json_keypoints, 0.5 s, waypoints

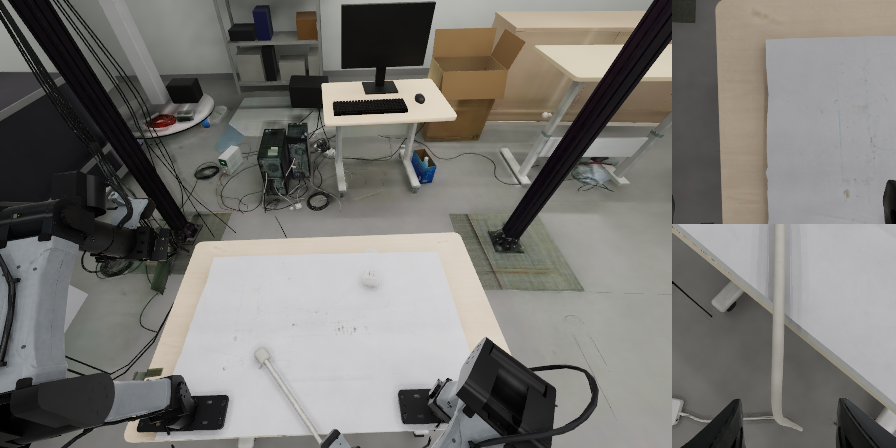R -100 -59 62, 46 40 -79, 66 -75 0, 45. L 275 350 298, 46 -3 -89, -2 -100 3, 98. Camera -104 -65 803, 66 0 -75, -2 -100 -1
{"right": {"points": [-154.7, -107.7, 157.4, -121.5, -34.8, 62.3, -78.5, -83.3, 62.2]}, "left": {"points": [220.5, 353.7, 404.7, 274.2, 291.1, 299.4, 276.0, 409.3, 296.4]}}

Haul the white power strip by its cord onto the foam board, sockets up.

{"right": {"points": [-166.8, -111.7, 150.4, -129.6, -37.3, 58.1, -86.6, -85.5, 59.2]}}
